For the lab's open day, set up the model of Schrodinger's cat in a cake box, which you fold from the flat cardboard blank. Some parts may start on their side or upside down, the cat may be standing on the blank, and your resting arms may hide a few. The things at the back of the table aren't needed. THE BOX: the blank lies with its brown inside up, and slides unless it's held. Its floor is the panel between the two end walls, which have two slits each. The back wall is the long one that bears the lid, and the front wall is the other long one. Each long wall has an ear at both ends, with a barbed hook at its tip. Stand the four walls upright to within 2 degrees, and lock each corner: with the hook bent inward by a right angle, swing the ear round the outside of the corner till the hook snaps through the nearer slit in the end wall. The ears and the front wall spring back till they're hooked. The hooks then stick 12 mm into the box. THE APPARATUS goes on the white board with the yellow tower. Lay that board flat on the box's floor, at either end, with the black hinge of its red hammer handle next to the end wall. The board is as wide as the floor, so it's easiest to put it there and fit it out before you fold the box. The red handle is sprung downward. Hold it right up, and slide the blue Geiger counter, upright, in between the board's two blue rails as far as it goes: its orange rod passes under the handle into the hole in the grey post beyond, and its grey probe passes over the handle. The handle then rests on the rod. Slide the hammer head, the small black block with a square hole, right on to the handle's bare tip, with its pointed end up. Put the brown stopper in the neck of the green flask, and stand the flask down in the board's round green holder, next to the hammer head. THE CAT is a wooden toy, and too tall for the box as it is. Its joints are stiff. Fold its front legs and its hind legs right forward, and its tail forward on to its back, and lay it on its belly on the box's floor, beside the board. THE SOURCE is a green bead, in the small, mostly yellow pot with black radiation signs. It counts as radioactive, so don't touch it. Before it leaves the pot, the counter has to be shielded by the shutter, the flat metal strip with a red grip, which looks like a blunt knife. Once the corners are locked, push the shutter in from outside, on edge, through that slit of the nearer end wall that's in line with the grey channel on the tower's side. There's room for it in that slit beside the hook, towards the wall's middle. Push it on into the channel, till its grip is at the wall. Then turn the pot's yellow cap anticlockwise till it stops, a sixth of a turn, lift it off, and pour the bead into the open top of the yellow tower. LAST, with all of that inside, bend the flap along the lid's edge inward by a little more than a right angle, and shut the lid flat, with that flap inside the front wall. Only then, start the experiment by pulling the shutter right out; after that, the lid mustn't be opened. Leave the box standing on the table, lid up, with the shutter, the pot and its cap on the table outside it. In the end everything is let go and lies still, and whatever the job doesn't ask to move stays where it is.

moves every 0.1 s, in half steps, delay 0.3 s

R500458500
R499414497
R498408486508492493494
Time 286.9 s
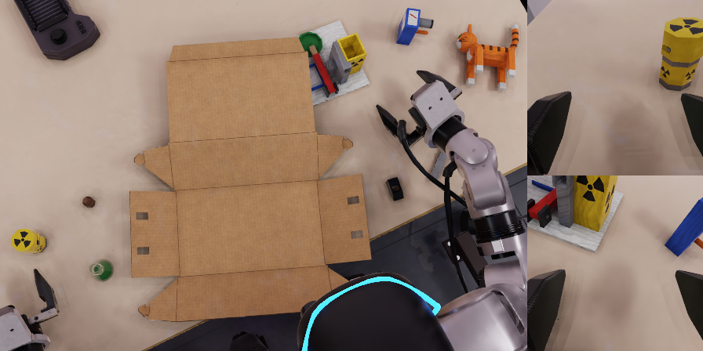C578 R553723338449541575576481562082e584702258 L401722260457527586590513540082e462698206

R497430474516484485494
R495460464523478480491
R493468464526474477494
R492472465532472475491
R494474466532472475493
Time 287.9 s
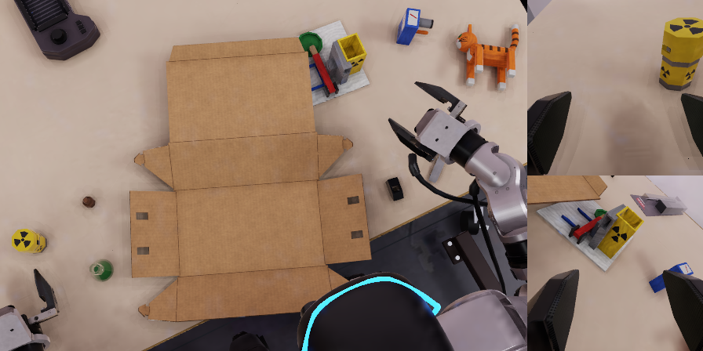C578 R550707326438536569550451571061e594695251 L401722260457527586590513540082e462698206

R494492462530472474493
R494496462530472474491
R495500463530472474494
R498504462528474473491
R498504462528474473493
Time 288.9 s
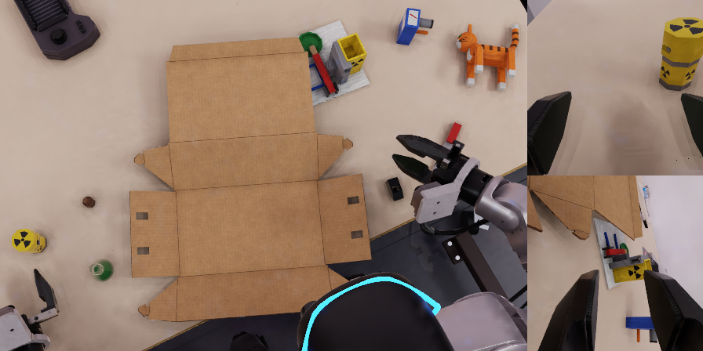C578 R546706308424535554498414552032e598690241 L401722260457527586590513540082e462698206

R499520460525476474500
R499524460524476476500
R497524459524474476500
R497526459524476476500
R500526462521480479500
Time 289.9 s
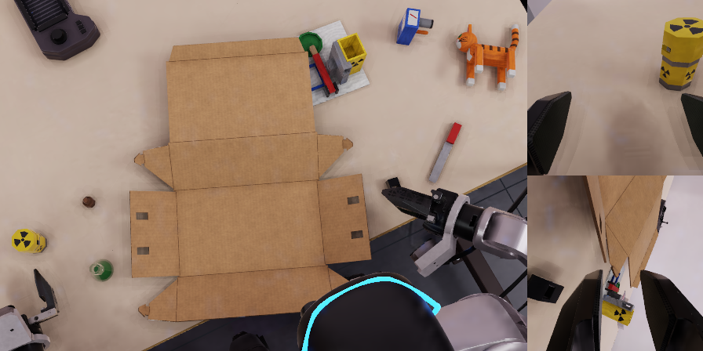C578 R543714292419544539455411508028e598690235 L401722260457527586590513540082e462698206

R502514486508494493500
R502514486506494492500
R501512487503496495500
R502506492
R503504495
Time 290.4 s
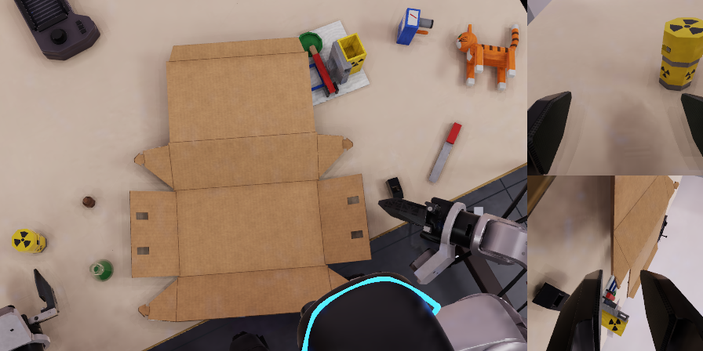C578 R543717289419547536449414498028e596691234 L401722260457527586590513540082e462698206

R504504495
R504504497
R504504497
R503502499
hold
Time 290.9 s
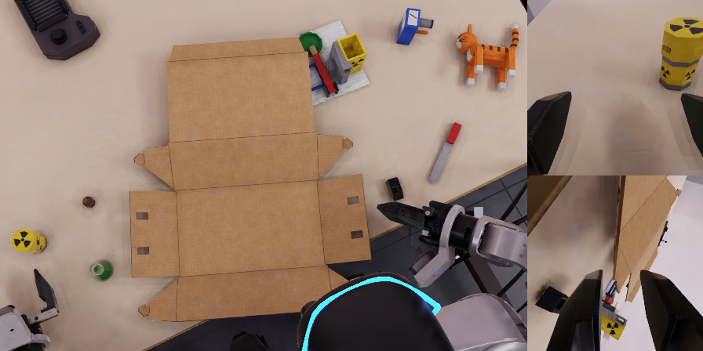C578 R543717288419548535448415495028e596691233 L401722260457527586590513540082e462698206

hold
hold
hold
hold
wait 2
R484510497
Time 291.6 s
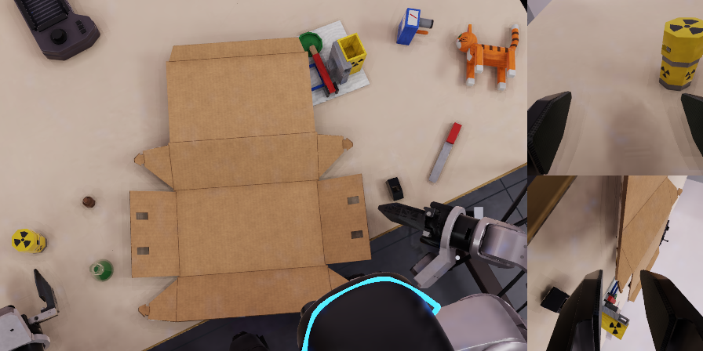C578 R543718288420548536448415497028e596691233 L401722260457527586590513540082e462698206

R469518496502500501500
R471518495
R476518495
R476516495501498498500
R473514496
R478514496
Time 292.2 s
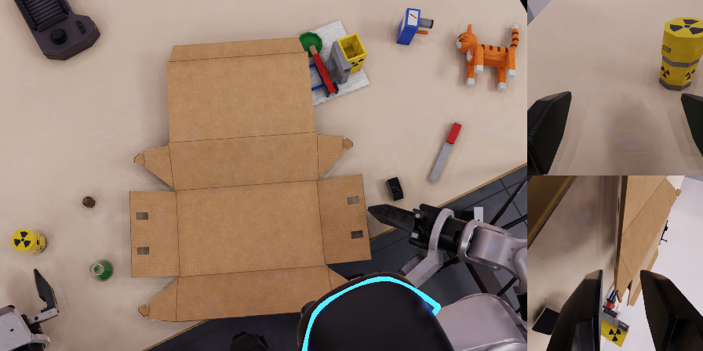C578 R539720287419546536449414497028e594694232 L401722260457527586590513540082e462698206

R486510496
R486506496503498499488
R484502497502498501488
R479500497502498501493
R479502497
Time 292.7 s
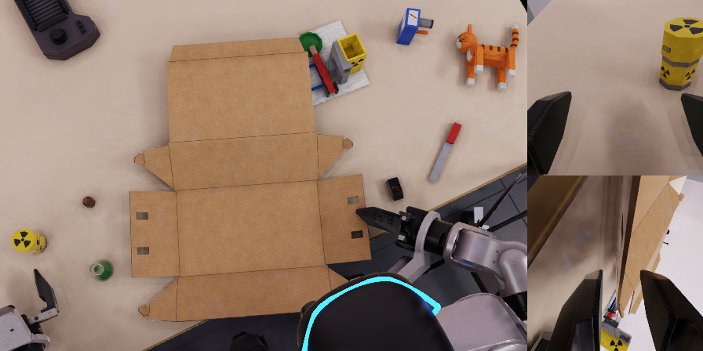C578 R535723287419546536449414497025e591697232 L401722260457527586590513540082e462698206

R484502497
R490500498
R495500497
R495498497503498499484
R495498497503496499484
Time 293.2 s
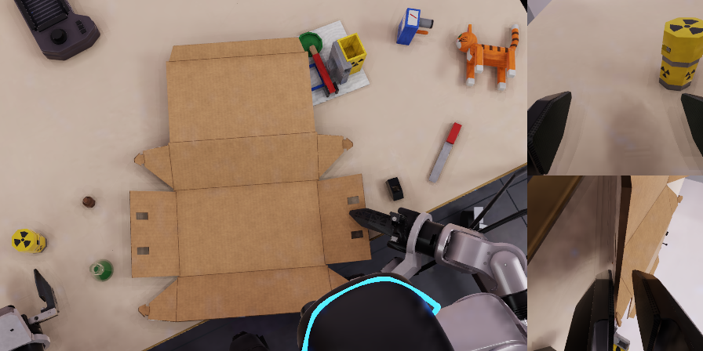C578 R532723287419546537450413497016e590698232 L401722260457527586590513540082e462698206

R495498497
hold
hold
hold
hold
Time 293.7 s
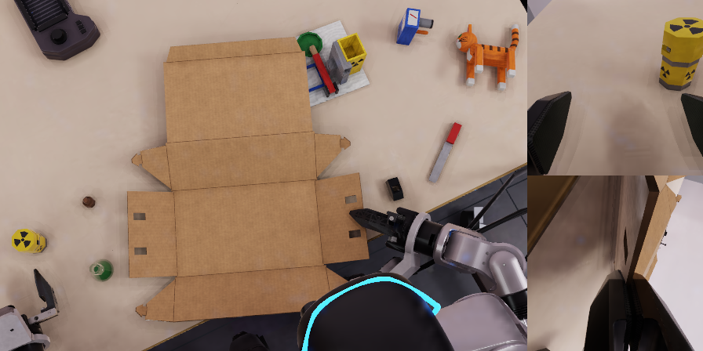C578 R532723287419545537450413497003e589699232 L401722260457527586590513540082e462698206

hold
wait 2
R497500521500488500498
R492500540498476499498
R491502553496470500498
R492504551493472501498
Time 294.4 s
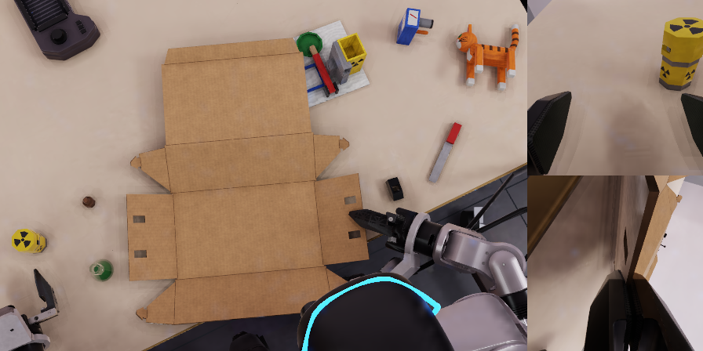C578 R532723287418546535450414495003e590698235 L401722260457527586590513540082e462698206

R490504550494472504498
R487504551494472504498
R484504552495470502498
R485506551496470500498
R485508546494474499498
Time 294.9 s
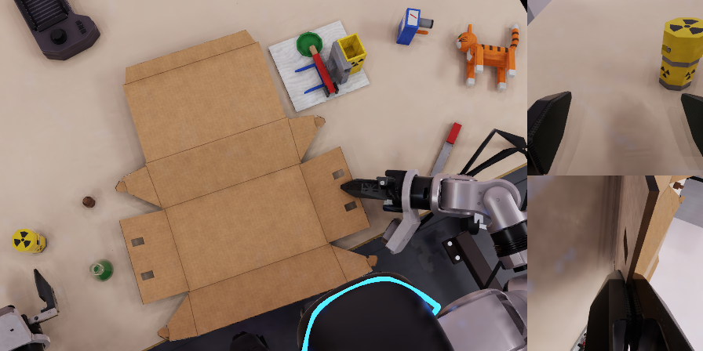C578 R528722298413546514452414482003e590697257 L401722260457527586590513540082e462698206

R489510539495478497498
R491510533496482498498
R499510522497490496498
R500510520499494497498
R497506521501494498498e482470529
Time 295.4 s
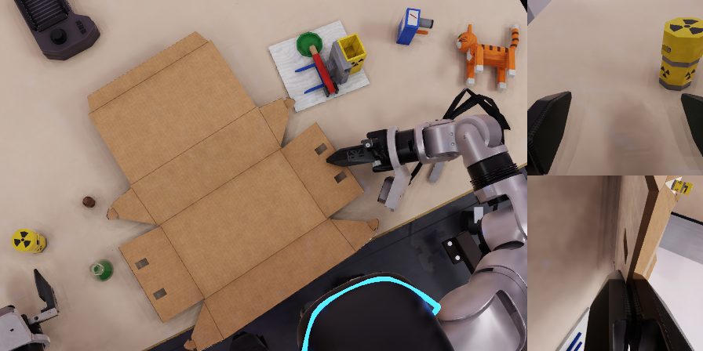C578 R523722308411545492458413472002e581691277 L401722260457527586590513540082e462698206

R495506524502494496498e477468531
R494506522501494498498
R494506522501494498498
R493504521503494499498
R492502518503494499498
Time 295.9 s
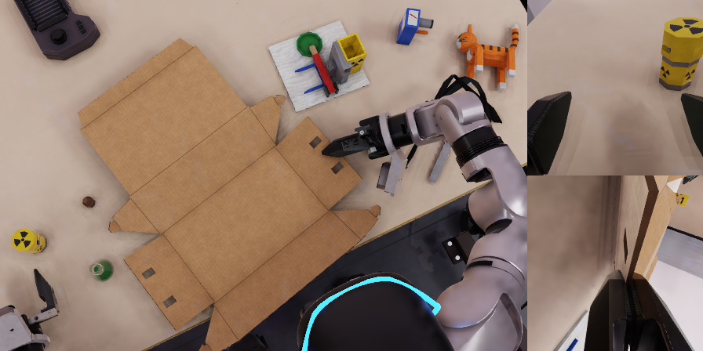C578 R522723311413546484460413470003e575685284 L401722260457527586590513540082e462698206

R494500513
R498500510
R497500507
R497498507
R495498506
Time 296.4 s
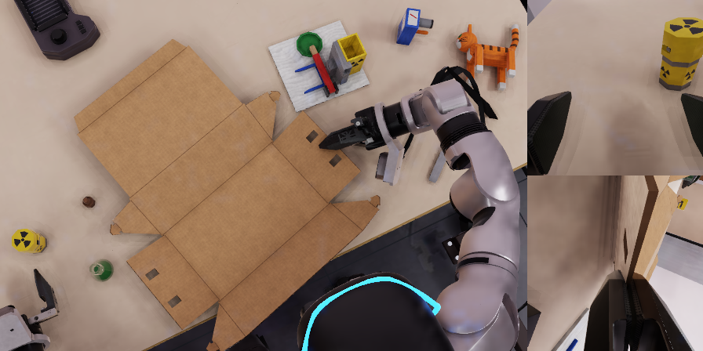C578 R521723313413546480461413469003e569682288 L401722260457527586590513540082e462698206

R495498506
R495498506
R497498505
R498498504
hold
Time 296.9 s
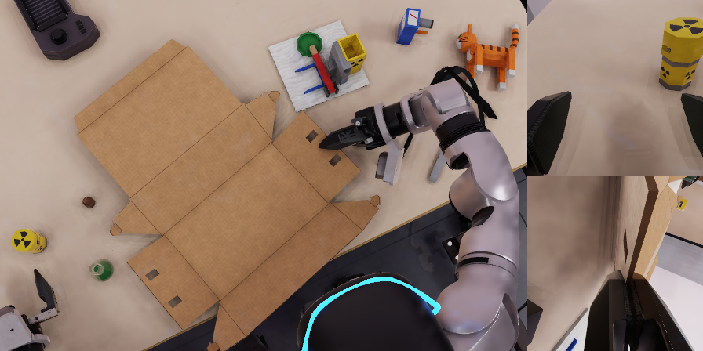C578 R520723313413546480462413468003e569682288 L401722260457527586590513540082e462698206

hold
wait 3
R500498500500500500514
R500498500500500500514
R498496499499500502510
R498496499
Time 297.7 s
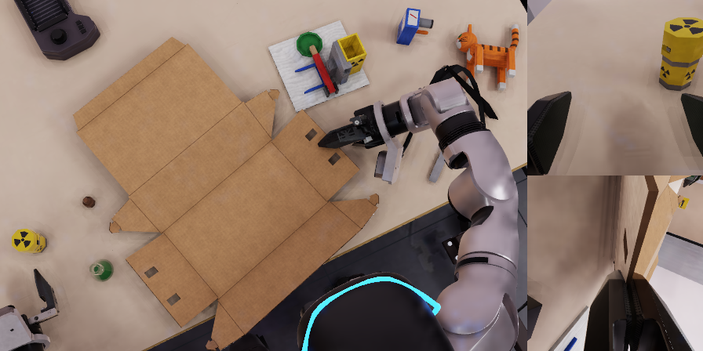C578 R520723314414547481461414468004e569682288 L401722260457527586590513540082e462698206

R498496499
R498496499
hold
R524484505
R552470511
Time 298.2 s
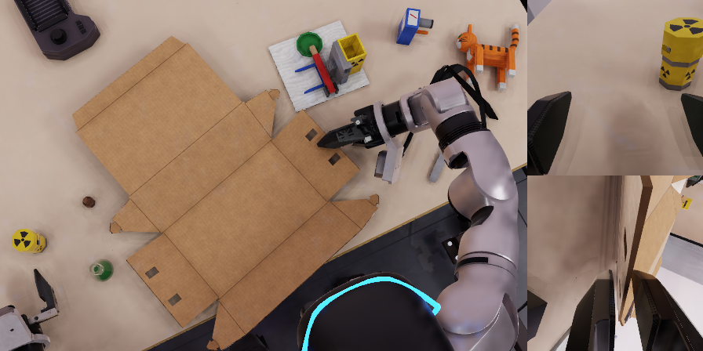C578 R521724314414547481460414467015e569682288 L401722260457527586590513540082e462698206

R544478510
R529488509491512500500
R516490512483524503500
R514484518476534504508
R510482520474536503508
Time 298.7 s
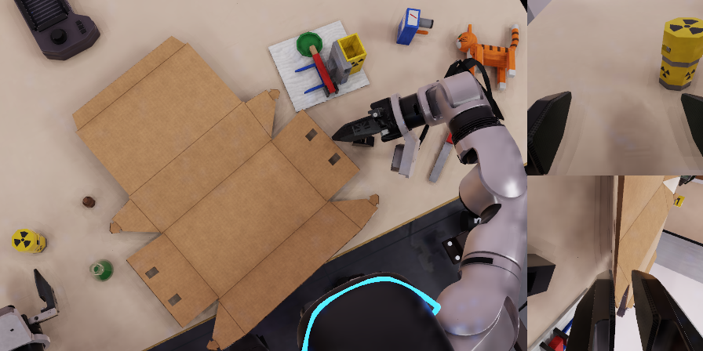C578 R526719316413546481461413468015e571679289 L401722260457527586590513540082e462698206

R508482521473538505509e520494494
R506482520473538505505
R504484520472538507507
R502484519472538507505
R500474524475538511507
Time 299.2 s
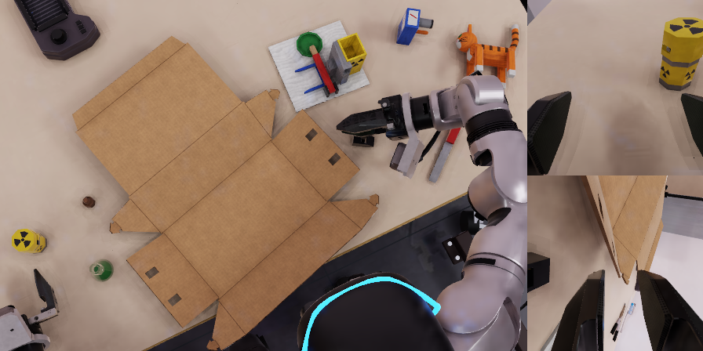C578 R528717319409542495459409493026e575679287 L401722260457527586590513540082e462698206

R500470524475538511505
R500468529478538510507
R501470527476538509505
R501472527476538509507
R502476525473540510505
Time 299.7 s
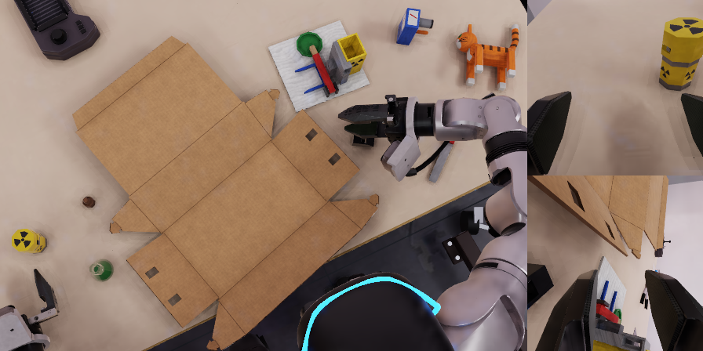C578 R529716322409541512463410524037e581683281 L401722260457527586590513540082e462698206

R502478525474540508507
R502482525474540508505e525478485
R504484524475538506507e520478490
R506492520471538504505
R507494519471538506507
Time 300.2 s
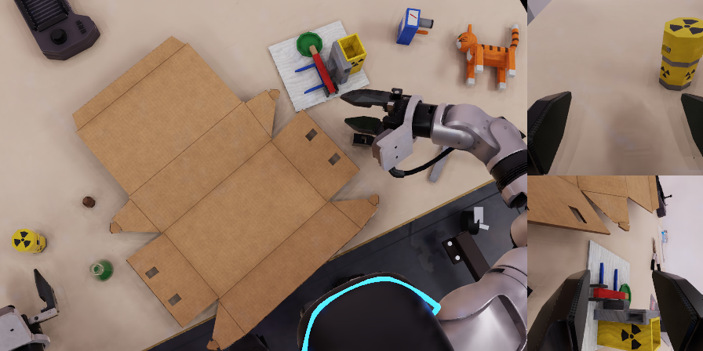C578 R529712326413540530478416550047e588683276 L401722260457527586590513540082e462698206

R508490521473538505505
R510490522473540505507
R510490520474540503505
R510492520474540503507
R510492520474538503505
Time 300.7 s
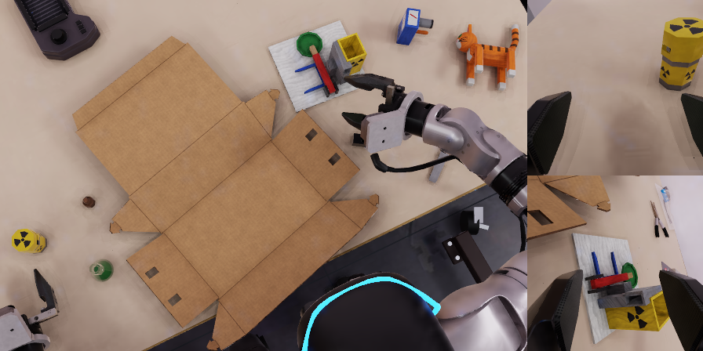C578 R529710330422544544499428569058e591680274 L401722260457527586590513540082e462698206

R510490520474538503507
R510492520474538503505
R511496518473538505507
R509498518471538504505
R509498518471538504500
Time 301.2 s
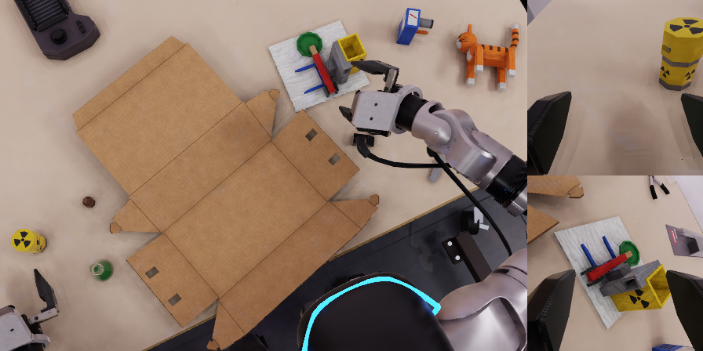C578 R530709334435552555522443579069e590678276 L401722260457527586590513540082e462698206

R510498516471538504500
R513502515472540503500
R514502518472540503500
R514502518472540503500
R516502518471540504500
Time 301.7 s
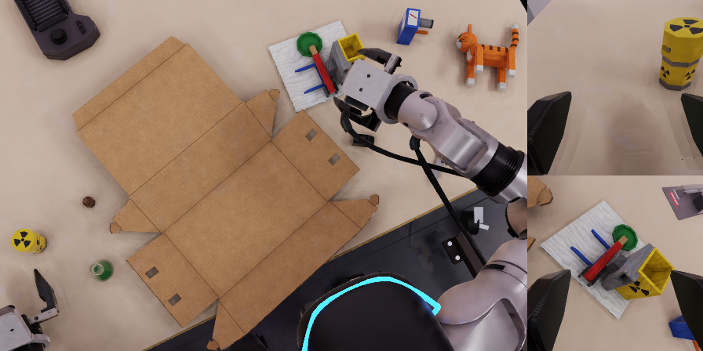C578 R530708338448561559546461580074e585679281 L401722260457527586590513540082e462698206

R517502517471540504500
R515502516471538504500
R515504516472538503500
R515504516472538503500
R514506513471538504500
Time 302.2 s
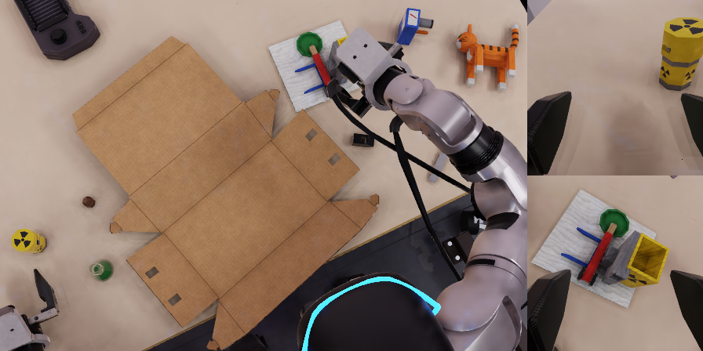C578 R531707342463572559569479570074e575680287 L401722260457527586590513540082e462698206

R514508513470538504500
R512510512470538504500
R512510512471538502500
R513512506480526500500e481470509
R511510501490512498500e498484504
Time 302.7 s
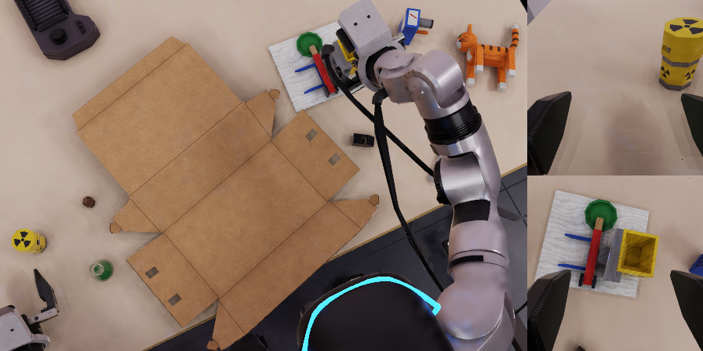C578 R532707345475582551586495551074e563677291 L401722260457527586590513540082e462698206

R501506498
hold
R502496505
R503496504
R503496504
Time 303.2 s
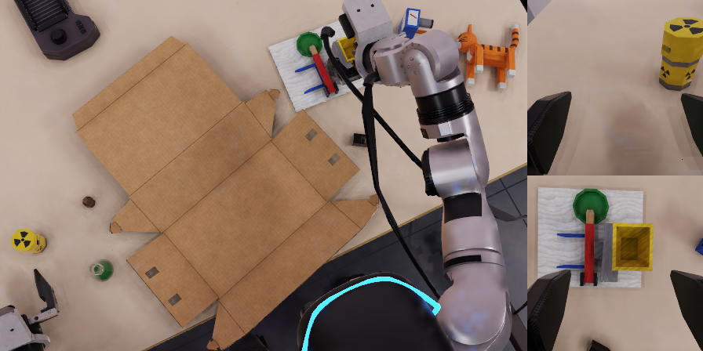C578 R533709346481588544592501538074e558672293 L401722260457527586590513540082e462698206

R501496503
R501496503
hold
hold
hold
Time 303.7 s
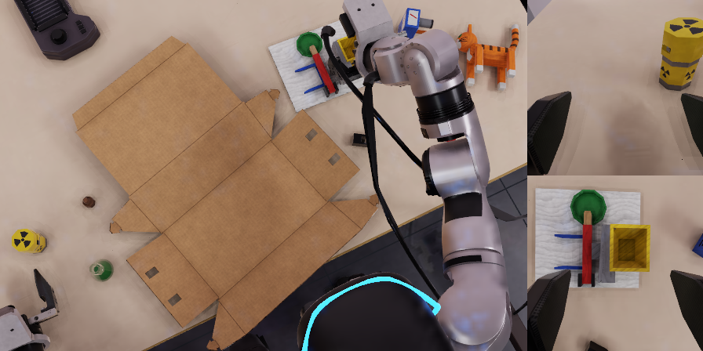C578 R533708346482588545592500538074e558672293 L401722260457527586590513540082e462698206

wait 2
R499516506
R499528513502502501500
R502534514
R501532512
R498528508
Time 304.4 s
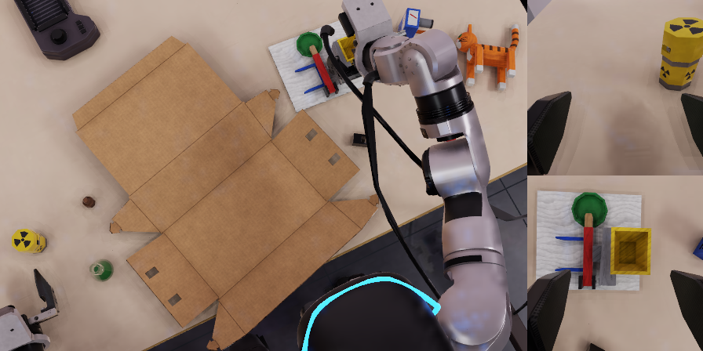C578 R533709347481587545592500539074e558672293 L401722260457527586590513540082e462698206

R497526505
R492520503
R492520503
R491520505
R489520504
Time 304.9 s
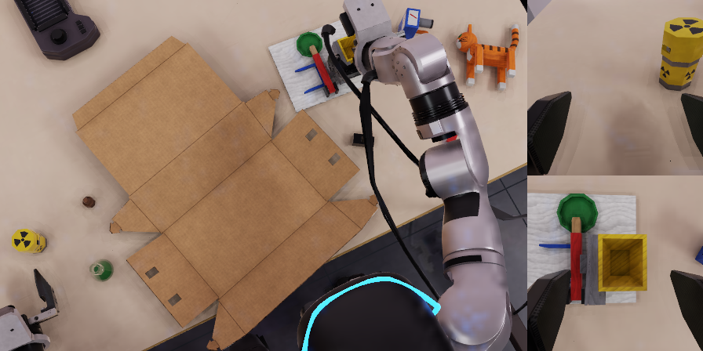C578 R534714350482587547593499537074e558673293 L401722260457527586590513540082e462698206

R493516501
R495510497
R493508497
R493506497498498499460
R493506497498498499460
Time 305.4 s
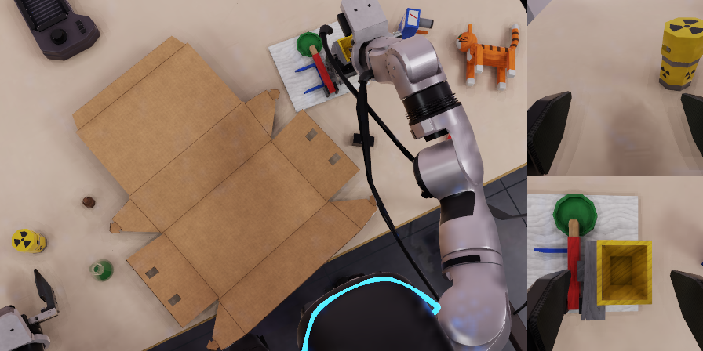C578 R533717351482587547593499537074e556672293 L401722260457527586590513540082e462698206

R494506495498498499460
R499506497499500497460
R499506497499500497460
R499506497498500499460
R499506497
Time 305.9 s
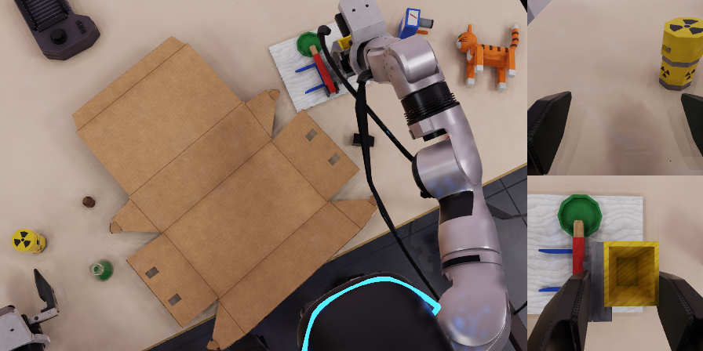C578 R532717351481587546593500538044e556672293 L401722260457527586590513540082e462698206

R499504497
R499504497
R499504497
R499504497
R499504497
R499504497
R499504497
R499474497
R500442496
R489416486500486500490
R481398484503474504490
